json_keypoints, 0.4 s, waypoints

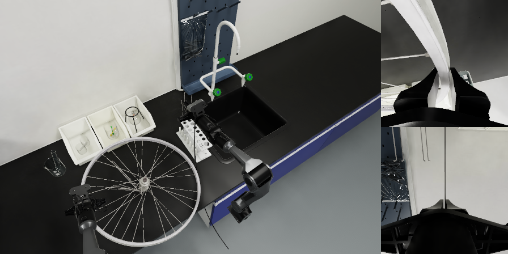R 460 -294 367, 100 3 1, -3 100 0, 3. L 377 304 133, 61 7 -79, 13 97 19, 14. Camera -236 142 1235, 51 -34 -79, -56 -83 0
{"right": {"points": [340.0, -297.0, 364.9, 460.3, -305.2, 366.6, 459.6, -281.9, 366.5]}, "left": {"points": [304.3, 295.4, 227.8, 379.5, 320.7, 136.1, 375.0, 287.2, 129.7]}}

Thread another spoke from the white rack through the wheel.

{"right": {"points": [320.7, -246.3, 364.6, 440.5, -234.3, 365.2, 436.9, -214.6, 365.1]}, "left": {"points": [304.3, 295.3, 227.9, 379.2, 318.0, 135.8, 375.4, 289.7, 130.3]}}
